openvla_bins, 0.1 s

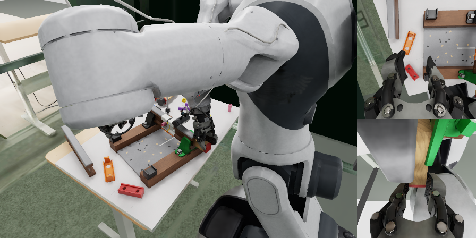R 107 100 864, 19 89 41, 70 -42 58, 32. L -217 32 762, -34 47 82, 75 -39 54, 37. Camera 698, 0 -80 -60

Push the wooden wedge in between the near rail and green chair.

126 126 130 129 127 129 0 128 128 128 128 128 128 79
